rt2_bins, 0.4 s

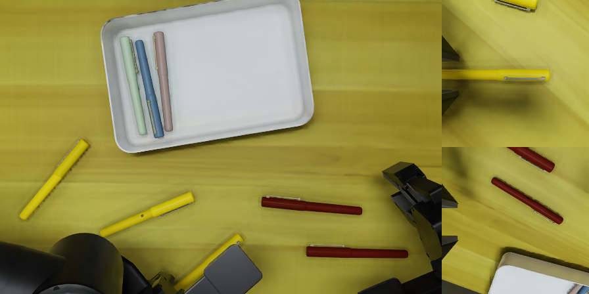R 264 -206 102, 41 22 -88, 78 41 47, 33. L 109 75 32, -1 -1 -100, -76 -65 1, 34. Camera 300 2 698, 2 2 -100, 0 -100 -2

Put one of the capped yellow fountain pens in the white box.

0 128 128 128 128 128 128 179 128 128 120 128 128 128 179
